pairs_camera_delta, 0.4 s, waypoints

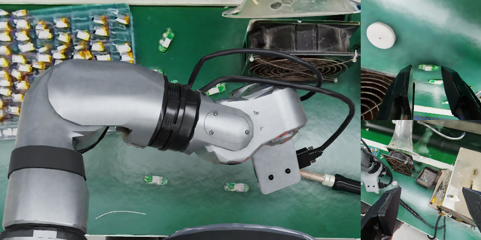R 319 22 488, -31 -64 70, 93 -35 10, 80. L 78 -10 744, -5 -1 100, -94 34 -5, 36. Camera 753, 0 -14 -99

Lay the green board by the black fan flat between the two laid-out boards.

R: position x=+0 y=+0 z=+0 | L: position x=-1 y=+3 z=+5 rotation rx=-0.3 ry=-0.1 rz=+1.1 grip=-1
